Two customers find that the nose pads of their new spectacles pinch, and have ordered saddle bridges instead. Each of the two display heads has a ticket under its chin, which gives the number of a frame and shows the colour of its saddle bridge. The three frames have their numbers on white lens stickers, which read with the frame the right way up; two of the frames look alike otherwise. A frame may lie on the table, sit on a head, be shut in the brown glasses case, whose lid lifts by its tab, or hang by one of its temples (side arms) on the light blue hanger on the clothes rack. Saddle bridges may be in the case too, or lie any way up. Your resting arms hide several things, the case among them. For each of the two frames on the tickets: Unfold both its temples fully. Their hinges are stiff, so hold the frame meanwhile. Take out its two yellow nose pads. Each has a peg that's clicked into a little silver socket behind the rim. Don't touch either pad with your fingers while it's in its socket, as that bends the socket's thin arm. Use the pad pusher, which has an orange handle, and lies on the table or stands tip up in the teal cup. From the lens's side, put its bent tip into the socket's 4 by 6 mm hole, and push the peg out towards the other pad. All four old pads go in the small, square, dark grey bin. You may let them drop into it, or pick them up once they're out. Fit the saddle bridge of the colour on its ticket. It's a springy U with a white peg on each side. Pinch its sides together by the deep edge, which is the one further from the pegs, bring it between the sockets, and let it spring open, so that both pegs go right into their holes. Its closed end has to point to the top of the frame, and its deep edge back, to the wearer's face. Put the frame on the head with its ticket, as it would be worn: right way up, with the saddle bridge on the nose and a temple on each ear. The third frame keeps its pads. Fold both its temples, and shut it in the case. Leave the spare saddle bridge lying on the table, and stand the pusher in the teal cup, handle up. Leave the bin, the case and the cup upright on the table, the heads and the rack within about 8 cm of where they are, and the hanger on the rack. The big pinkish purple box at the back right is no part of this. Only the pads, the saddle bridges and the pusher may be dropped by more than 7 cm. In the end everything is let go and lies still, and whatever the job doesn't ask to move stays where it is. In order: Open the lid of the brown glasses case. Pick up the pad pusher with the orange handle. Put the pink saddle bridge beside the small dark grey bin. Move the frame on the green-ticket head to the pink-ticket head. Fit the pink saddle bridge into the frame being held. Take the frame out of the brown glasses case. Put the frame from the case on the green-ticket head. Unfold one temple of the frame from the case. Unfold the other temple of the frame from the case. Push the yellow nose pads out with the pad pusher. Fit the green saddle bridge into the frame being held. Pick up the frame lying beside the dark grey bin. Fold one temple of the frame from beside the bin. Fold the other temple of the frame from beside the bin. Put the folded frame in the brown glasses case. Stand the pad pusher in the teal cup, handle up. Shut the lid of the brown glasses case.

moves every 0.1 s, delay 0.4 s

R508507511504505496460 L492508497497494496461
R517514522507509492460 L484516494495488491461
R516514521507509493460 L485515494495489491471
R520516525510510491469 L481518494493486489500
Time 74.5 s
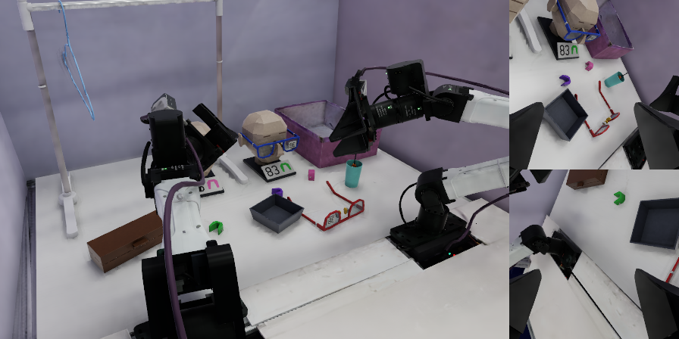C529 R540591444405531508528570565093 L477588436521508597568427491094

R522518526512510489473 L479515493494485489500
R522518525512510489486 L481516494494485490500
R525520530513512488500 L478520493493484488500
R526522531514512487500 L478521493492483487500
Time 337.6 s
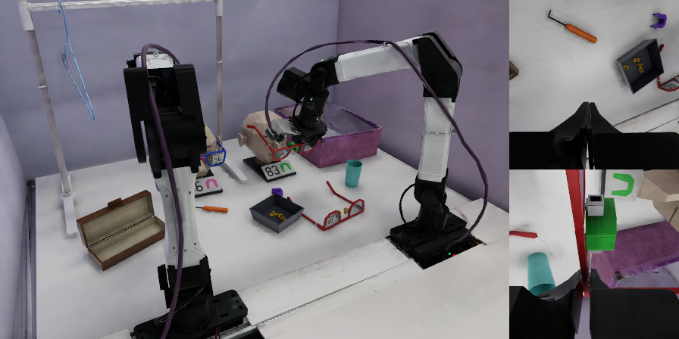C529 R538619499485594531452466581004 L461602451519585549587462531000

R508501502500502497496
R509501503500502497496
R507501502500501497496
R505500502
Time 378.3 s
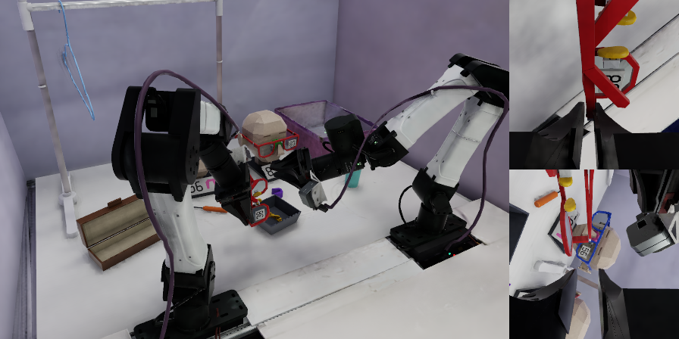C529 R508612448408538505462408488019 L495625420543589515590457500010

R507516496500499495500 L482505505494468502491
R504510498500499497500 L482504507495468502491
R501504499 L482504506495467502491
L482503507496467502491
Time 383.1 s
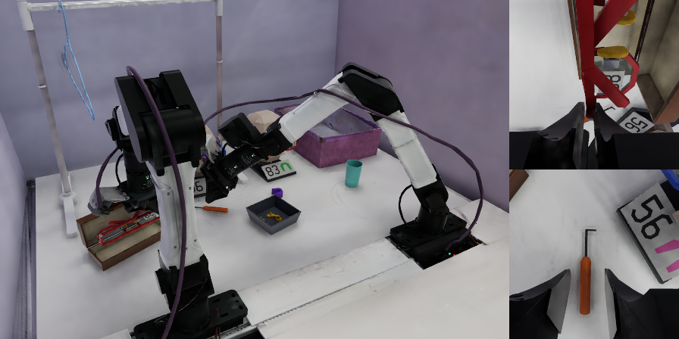C529 R465641465421560513516499599032 L440633435492599507428489569010

R497496504
hold
hold
hold
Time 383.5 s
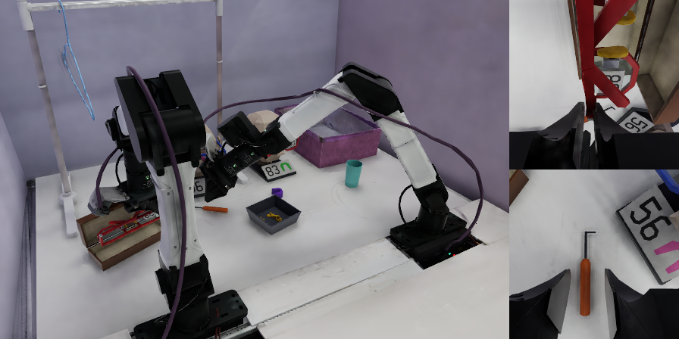C529 R464639466420559513516500599032 L440633435492599507428489569010

hold
hold
hold
R499504499 L499505501
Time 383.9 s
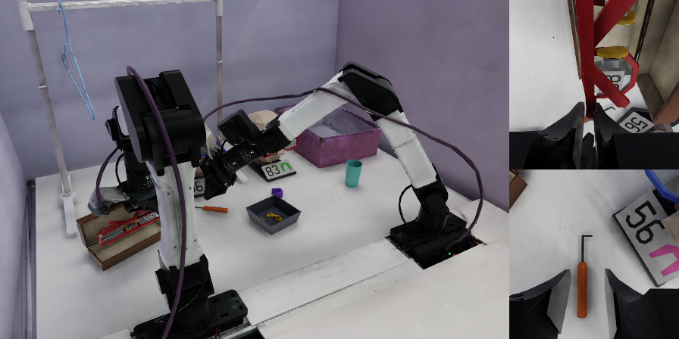C529 R464639466420559513516500599032 L440633435492599507428489569010

R498508498 L497511502500499499491
R497513497 L496516502
R495515497 L495521503
R494514496 L496523501
R494512495500500502500 L499525499
R494509494 L501525497
R495507494 L501524496
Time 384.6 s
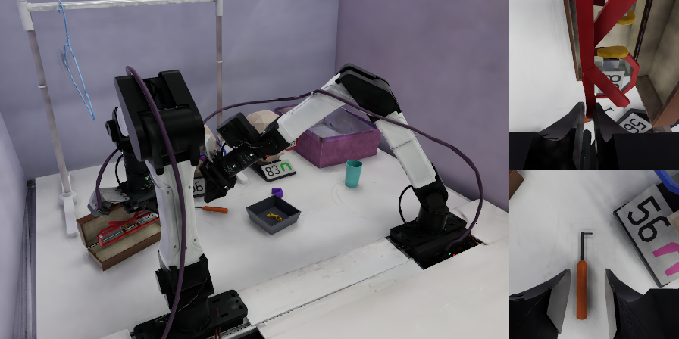C529 R464643466421560513516500599032 L439635436491599507428489568010

R496505494 L501520496
R497504494 L501518497
R498505494 L501517497
R499506494 L501517496
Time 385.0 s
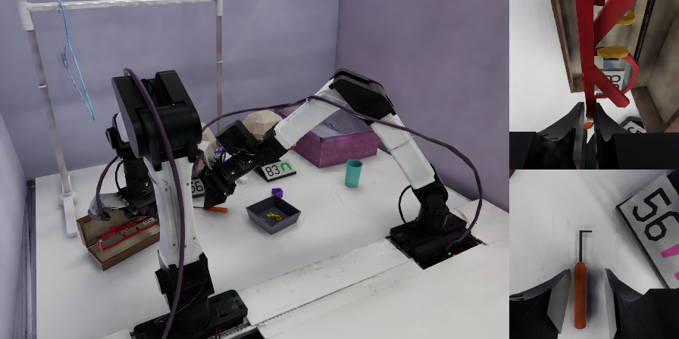C529 R463647466422561513517501599032 L439639437491599507428489568010

R500509493 L502518495
R500511493 L502518494
R501509493 L503516494
R501508493 L503514494
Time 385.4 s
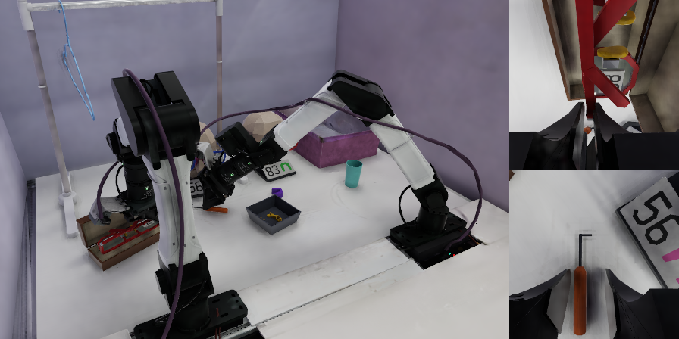C529 R462648467421559513517501599032 L438642437491599508427488568010

R502505493 L503512493
R502505493 L503512493
R502505493 L503512493
R502505493 L503512493
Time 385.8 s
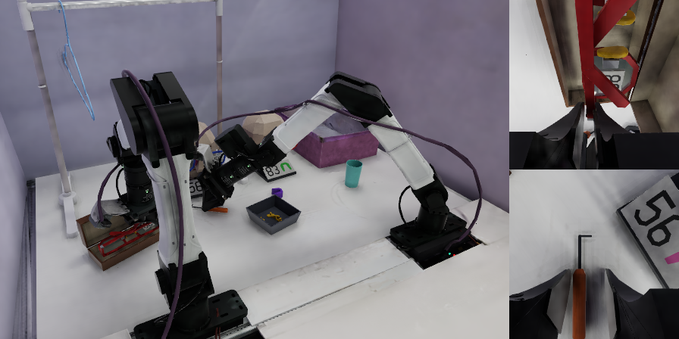C529 R462649467420559513517501599032 L438643437491599508427488568010

R502505493 L503512493
R502503495 L504511493
R501501498 L505511492497500497491
L506510490497500497491
R500500502 L507510490496500497491
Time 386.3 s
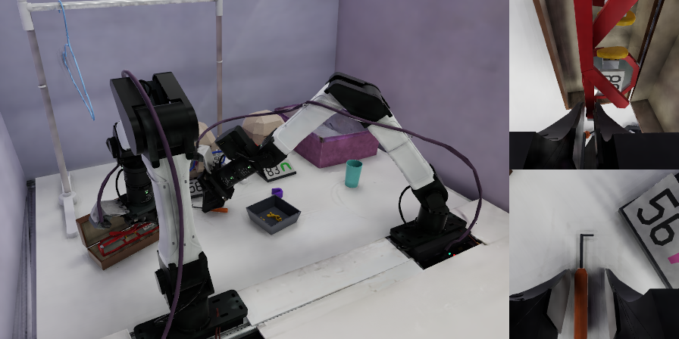C529 R462650465420559512516501599032 L437643438490599510428486568010

R501500502 L507509490496500497491
R501500502 L507509490495500497491
L507509490495500497491
R500500501500501500468 L506506490495500497491
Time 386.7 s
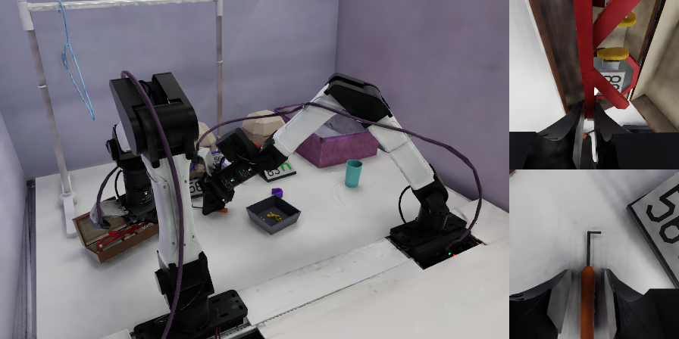C529 R462650464420559512516501599032 L437644439490599512428484567010

R500500501500501500468 L505503492495500497491
R500500501500500500479 L504502493495500497491
R500500500500500500488 L505501492495500497491
R500500500500500500488 L506500490495500497491
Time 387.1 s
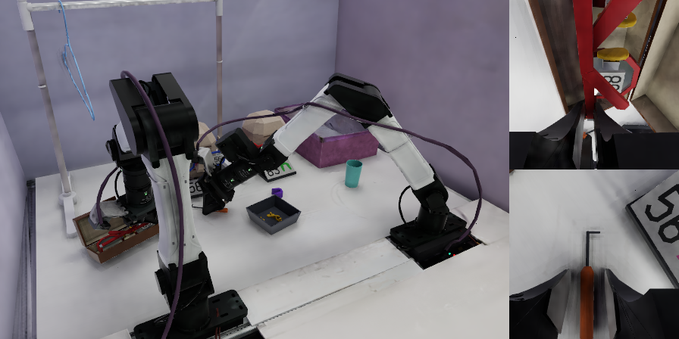C529 R462650465420559513516501599021 L437644439490599512428484567010

R500500500500500500488 L508501489495500497491
L509501488495500497491
L509502488495500497491
L510503487495500497491
L510502487495500497491
L509502487495500497491
L509503487495500497491
L509503488495500497491
L509502488495500497491
L509503488495500497491
L507503489496500498491
L503503492497500499491
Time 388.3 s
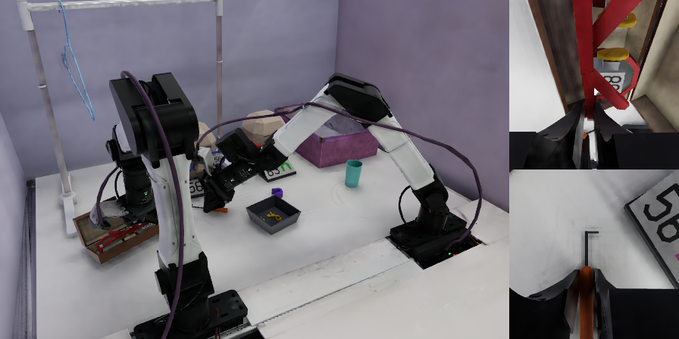C529 R462650465420559513517501599012 L437644439490599512427484567010

L502503493497500499491
L502503494497500499491
L503503494497500499491
L503503495
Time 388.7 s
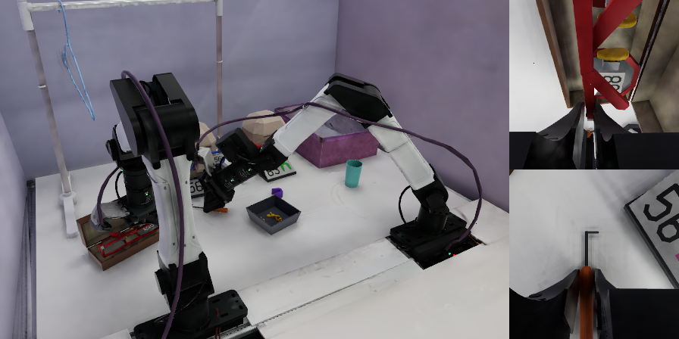C529 R462650465420559513517501599012 L438644437492599511427487567010

L502503495
L502503494
L502503494
L502502495
L502502495
L502502495
L501502495
L493495510504500503491
L487490520508500506491
L487489521509500506491
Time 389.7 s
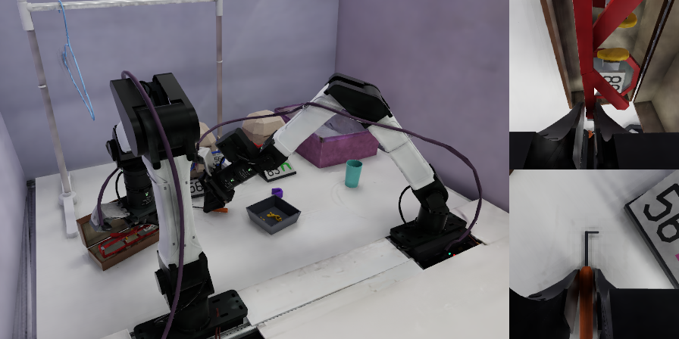C529 R462650465420559513517501599012 L441646433495600505427493568010

L488490520509500505491
L489490520508500505491
L491490517507500504491
L493492512505500503491
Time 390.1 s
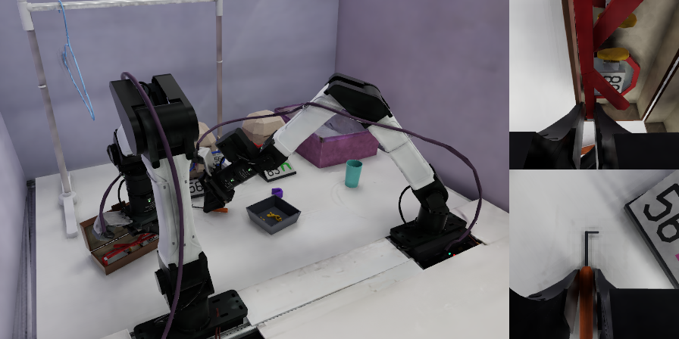C529 R462650465420559513517501599012 L442647430497600500427498568010

L496495507504500502491
L498496504
L499497503
L499498502
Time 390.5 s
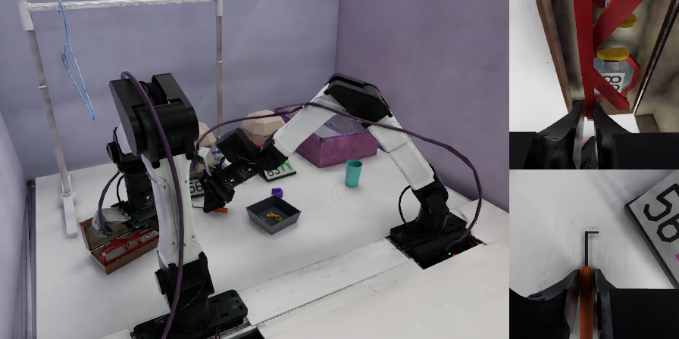C529 R462650465420559513517501599013 L440645434494600505427492568010

hold
hold
hold
L501501498
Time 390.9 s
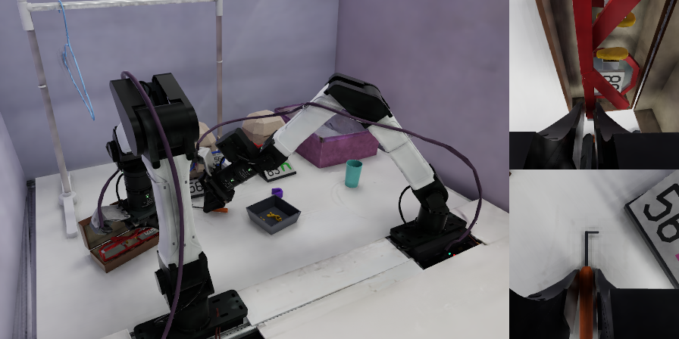C529 R462651465420559513517501599013 L439645435493599507427490568010

L501501499
hold
L501501499
L501501499
hold
L501501498
R501486501 L502501497
R502472501500500499490 L504501496
R512462504500498495490 L504502496
R522452507501497491490 L504504496
R522448509502496492490 L504506495
R526446512503495491490 L504507495
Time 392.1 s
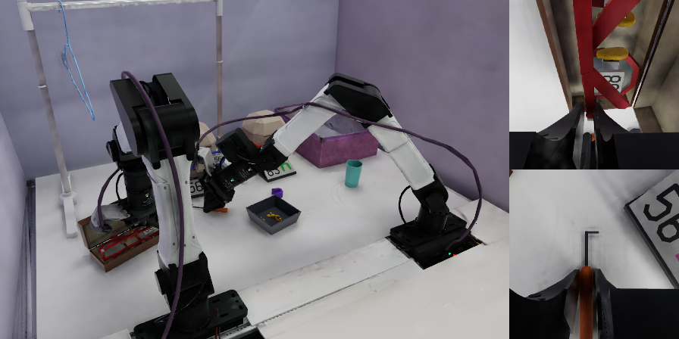C529 R462651465420559513517501599013 L439644435492599508427489567010

R533452515503494488490 L504507495
R541461515503493484490 L504508495
R546464515503492482490 L504508495
R548464513503491481490 L504508495
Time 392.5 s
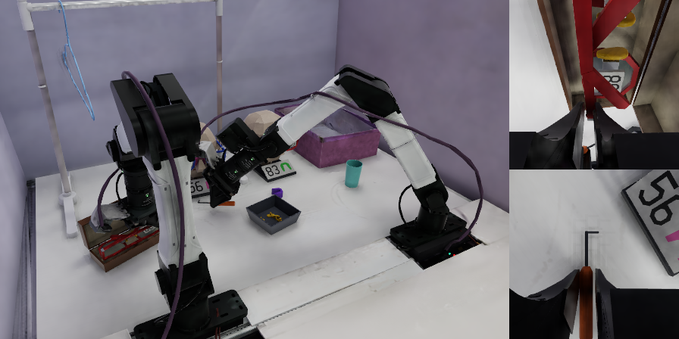C529 R468642465426566512515499599013 L439644435492599509427488567010

R548463512502491482490 L504508496497500498491
R550462511502491482490 L504508496497500498491
R552462511502491481490 L504508496497500498491
R552463510502491481490 L504508496497500498491
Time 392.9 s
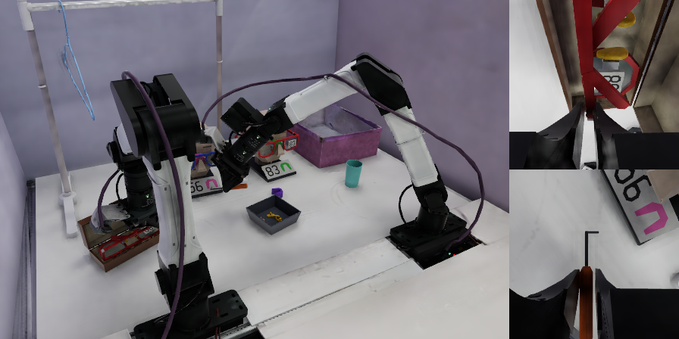C529 R479635470437577511511494599013 L439645435491599509427487567010

R553463510502490481490 L504509496497500498491
R555463510502491480490 L504509496497500498491
R557463510502491480490 L503508496497500498491
R558463512502491480490 L503507496
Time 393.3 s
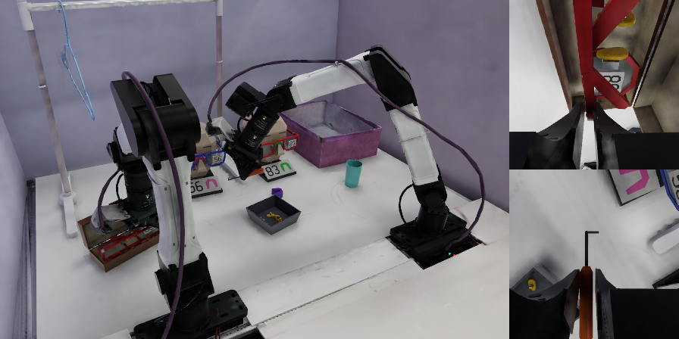C529 R490628474450586510504491600013 L439645435491599509427487567010

R560465512503491479490 L503505496
R560466511503492480490 L503503496
R562472511503492479490 L503502497499500499514
R564477511503491478490 L502501498499500500507
